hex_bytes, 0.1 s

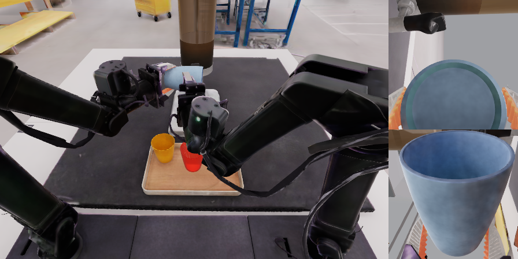R -24 300 472, -19 -12 97, -4 99 12, 90. L -67 296 531, 65 1 76, 3 -100 -2, 64. Camera 545, 0 69 72, 100 0 0

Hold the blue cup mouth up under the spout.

7FF803829800800800012800800800800800800671
